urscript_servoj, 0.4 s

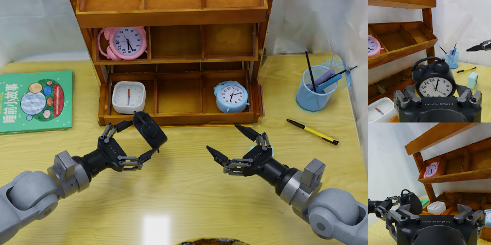R joints -46 25 -33 114 67 14 -3, 455 -69 208, 67 73 -13, 67 -68 -31, 101. L joints 37 -20 42 -104 -54 -17 8, 482 104 161, 59 -77 -24, -80 -60 -5, 86. Camera -1 20 1167, 45 0 -89, -1 -100 0
servoj([-0.8070, 0.4442, -0.5721, 1.9869, 1.1690, 0.2422, -0.0494]) # right
rq_move(2) # right
servoj([0.6462, -0.3510, 0.7313, -1.8133, -0.9403, -0.2956, 0.1476]) # left
rq_move(40) # left

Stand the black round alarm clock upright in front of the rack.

servoj([-0.8036, 0.4273, -0.5688, 2.0076, 1.1659, 0.2336, -0.0402]) # right
rq_move(0) # right
servoj([0.7331, -0.3677, 0.7656, -1.9822, -0.8506, -0.1687, -0.3058]) # left
rq_move(143) # left
